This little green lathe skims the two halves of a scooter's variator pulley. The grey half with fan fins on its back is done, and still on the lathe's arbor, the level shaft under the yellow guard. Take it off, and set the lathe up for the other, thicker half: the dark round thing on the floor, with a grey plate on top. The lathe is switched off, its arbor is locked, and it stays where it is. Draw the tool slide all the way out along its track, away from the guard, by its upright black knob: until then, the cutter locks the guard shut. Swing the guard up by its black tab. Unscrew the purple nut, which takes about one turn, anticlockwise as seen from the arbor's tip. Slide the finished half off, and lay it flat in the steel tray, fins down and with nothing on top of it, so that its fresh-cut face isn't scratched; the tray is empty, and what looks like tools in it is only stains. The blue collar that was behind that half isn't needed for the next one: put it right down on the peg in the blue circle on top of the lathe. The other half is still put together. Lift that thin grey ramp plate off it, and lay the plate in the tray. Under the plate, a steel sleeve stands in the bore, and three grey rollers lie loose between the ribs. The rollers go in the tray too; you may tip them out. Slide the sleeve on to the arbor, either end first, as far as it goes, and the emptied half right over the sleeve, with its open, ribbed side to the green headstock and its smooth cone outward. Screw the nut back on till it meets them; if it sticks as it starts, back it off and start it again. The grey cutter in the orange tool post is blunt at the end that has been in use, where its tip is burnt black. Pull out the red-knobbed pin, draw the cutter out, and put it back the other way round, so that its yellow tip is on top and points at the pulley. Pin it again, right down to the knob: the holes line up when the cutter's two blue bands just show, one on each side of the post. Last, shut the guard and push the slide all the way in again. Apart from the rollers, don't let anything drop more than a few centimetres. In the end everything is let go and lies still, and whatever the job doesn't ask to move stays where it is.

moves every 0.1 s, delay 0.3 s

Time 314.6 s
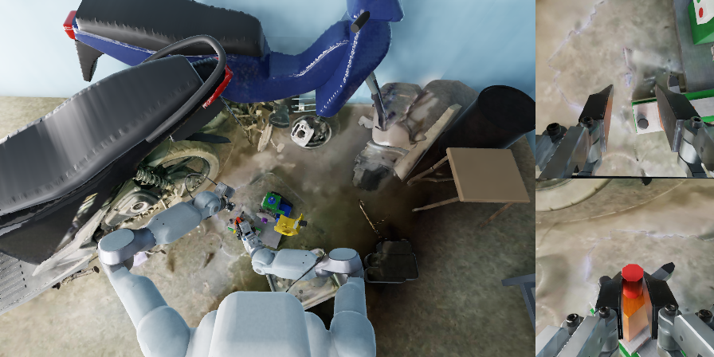C564 R468850370459550576588499548016e574763296 L462837384520591536586501450035e390728299

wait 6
R500494500
R500486500
R499479500 Le502487507
R499476501 Le503483509
R501476496e513497498 L498499500
R504477492e516498495 L498501499
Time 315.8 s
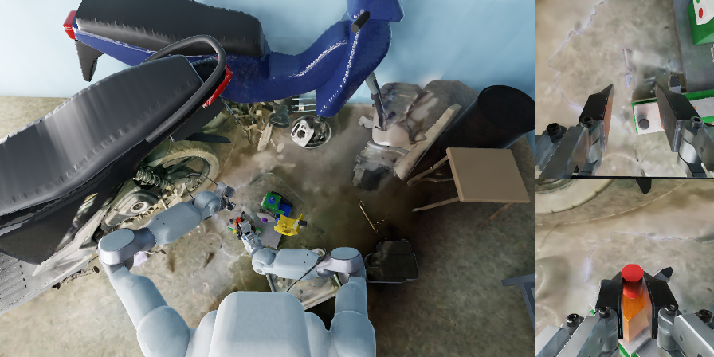C564 R468847369459550576587499548016e576762296 L462837385520591536586501450035e390727300

R513492476
R521505463 Le503486507
R527519453502499502490 Le504483509
R527522452505498504490e524515466 L498499500
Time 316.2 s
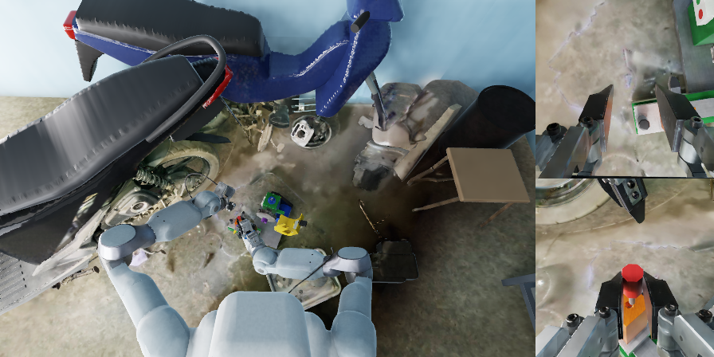C564 R470838367459550576588499548016e582760295 L462837385520591536586501450035e391723302

R526528456507498505490e518519463 L503505495496498502500
R525531462509499506490 L509510491493496503500
R520526474507499504490 L520516487488494505500e533499525
R517522482504499502490 L524524481484490508500e547501531
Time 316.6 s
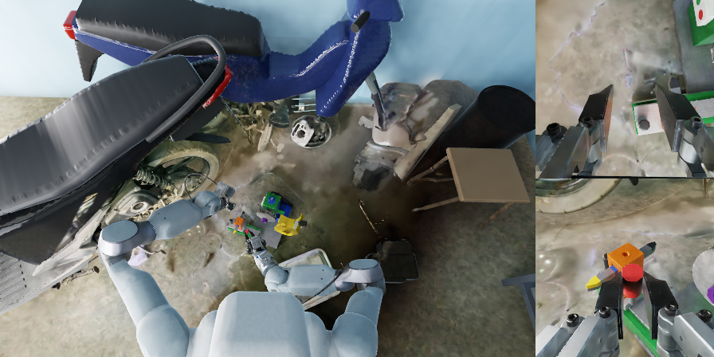C564 R480843351455542579587500550016e591763285 L462837384519592535587501450035e394719305

R508509494503500501490 L519524488488493508500
R504506497e501506488 L510526492491495505500
Re502505489 L498530495494496504500
R501501501 L499529498498498502500e523504509
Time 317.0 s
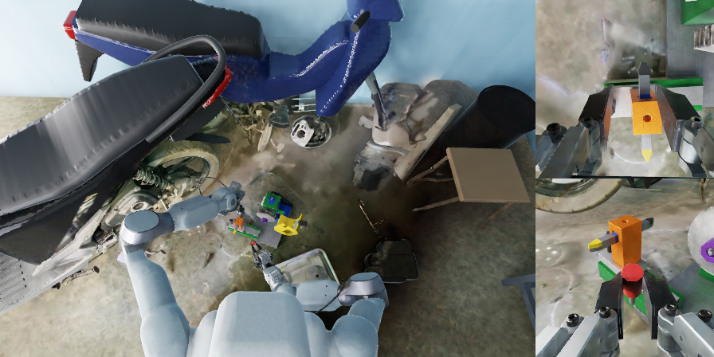C564 R487851341451531582586500551016e592769276 L472844378510598520591499459035e406721314

L497525499e519498508
L493519501
L494510502500500501465
L497505499499500500465
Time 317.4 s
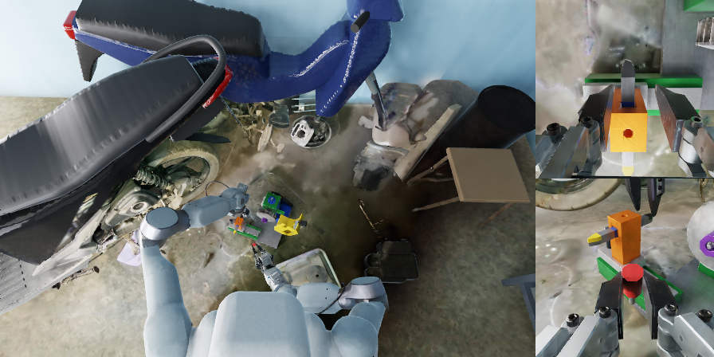C564 R487852340451531582586500551016e593770273 L475855376506599513593499464035e417725318

L499502498500500500478
L499502498500500501489
L499502498500500501489
L499502498499500500489
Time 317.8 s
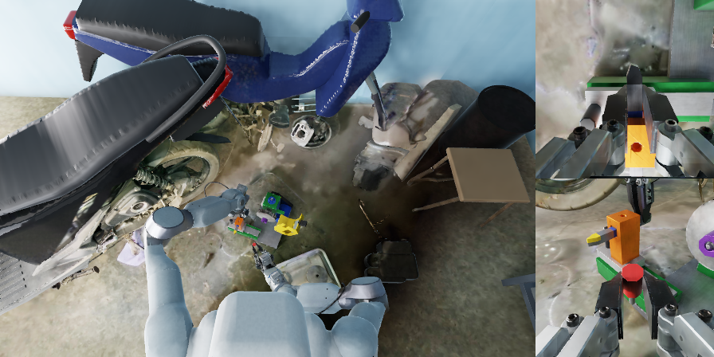C564 R487852341452531582586500551016e593770273 L473859377505599514593500463012e420725318

L499502498
L498502498
L499500498
L499499498
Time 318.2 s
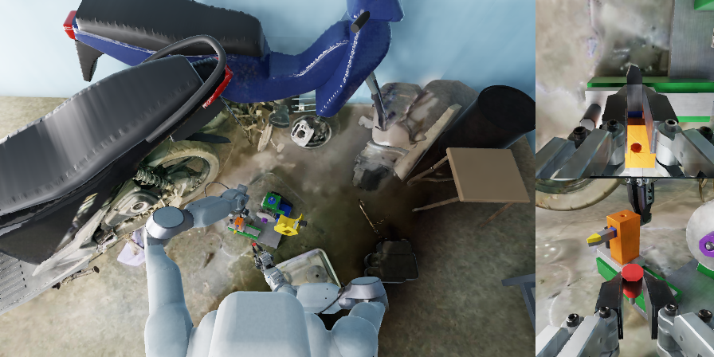C564 R487852341452531582586500551016e593770273 L473859377505599514593500463012e420725319

Re502502493 L499499498e504491504
Re502502493 L499499498e504491504
R503501500 L498500498
R503501501
R502500501
